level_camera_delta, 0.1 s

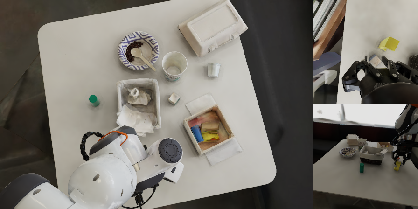R -48 1293 87, -25 96 -9, -31 0 95, 61. Camera 1311, 0 97 24, 100 0 0

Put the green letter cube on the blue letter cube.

R500490499500500500499
